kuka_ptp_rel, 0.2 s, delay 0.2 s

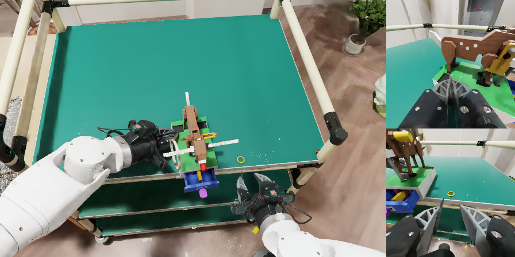R joints -55 -32 5 -111 69 -8 -48, 454 -163 23, 86 12 -50, 14 -99 0, 42. L joints 34 -56 -7 -63 -59 1 -23, 575 19 50, 47 -75 -46, -85 -53 0, 0. Camera 179 6 746, 51 -5 -86, -9 -100 1

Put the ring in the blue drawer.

R: PTP_REL {A1 1.16, A2 -1.17, A3 0.46, A4 1.91, A5 1.27, A6 1.70, A7 1.25}
R: GRIP(33.9)
L: PTP_REL {A1 0.00, A2 -0.06, A3 0.00, A4 -0.01, A5 0.00, A6 0.03, A7 0.06}
